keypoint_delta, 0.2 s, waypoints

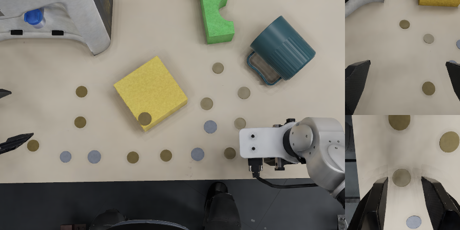R 171 828 73, -26 96 -1, -3 0 100, 35. L -276 774 130, 68 64 36, 52 -7 -85, 85. Camera 852, 0 99 16, 100 0 0

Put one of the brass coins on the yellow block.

R501502499502499495502500504
